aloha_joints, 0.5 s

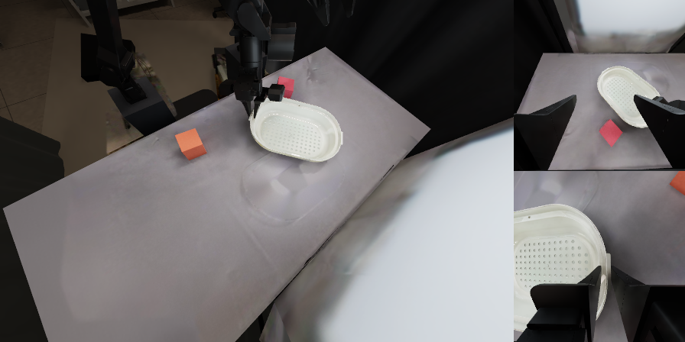R joints 48 120 93 -56 22 101, 336 21 56, 36 -17 -92, -78 -59 -20, 13. L joints -1 71 73 -44 1 0, 352 245 265, 74 -2 -67, -1 -100 1, 86. Camera 584 -209 441, -20 29 -94, 62 78 11
[-0.009, 1.232, 1.266, -0.774, 0.011, -0.008, 1.00, 0.832, 2.092, 1.621, -0.970, 0.390, 1.768, 0.15]

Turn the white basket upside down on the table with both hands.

[-0.009, 1.232, 1.266, -0.774, 0.011, -0.008, 1.00, 0.825, 2.094, 1.598, -0.936, 0.391, 1.759, 0.00]
